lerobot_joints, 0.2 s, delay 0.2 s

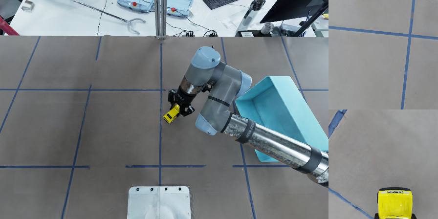R joints 38 -50 81 -75 133 115, 453 -79 65, -22 24 -95, -75 -66 0, 43. L joints -94 -87 -94 -85 -134 1, 465 867 240, -1 4 -100, 7 -100 -4, 88. Camera 228 -18 691, 35 -1 -94, -1 -100 1
{"right_j1.pos": 37.6, "right_j2.pos": -50.1, "right_j3.pos": 81.3, "right_j4.pos": -74.8, "right_j5.pos": 132.7, "right_j6.pos": 114.7, "right_grip.pos": 49, "left_j1.pos": -94.2, "left_j2.pos": -87.5, "left_j3.pos": -93.9, "left_j4.pos": -85.0, "left_j5.pos": -133.9, "left_j6.pos": 0.9, "left_grip.pos": 100}

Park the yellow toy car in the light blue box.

{"right_j1.pos": 39.2, "right_j2.pos": -51.8, "right_j3.pos": 89.3, "right_j4.pos": -98.3, "right_j5.pos": 134.8, "right_j6.pos": 67.4, "right_grip.pos": 3, "left_j1.pos": -94.2, "left_j2.pos": -87.5, "left_j3.pos": -93.9, "left_j4.pos": -85.0, "left_j5.pos": -133.9, "left_j6.pos": 0.9, "left_grip.pos": 100}
